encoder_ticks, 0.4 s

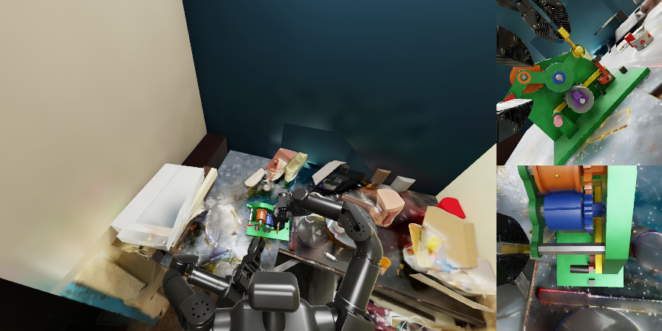R joints -132 -26 132 -93 159 30 -65, 446 -94 174, -1 0 -100, -17 -98 0, 10. L joints -65 42 -120 -136 -123 58 -80, 384 17 152, 92 -33 -21, 9 71 -70, 40. Camera -75 76 1192, 70 -1 -71, -2 -100 0
543,1750,3554,985,3852,2386,1311,10,1307,2529,679,495,646,2706,1142,40

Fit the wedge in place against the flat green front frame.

547,1752,3557,983,3859,2381,1319,0,1307,2529,679,495,646,2706,1142,41
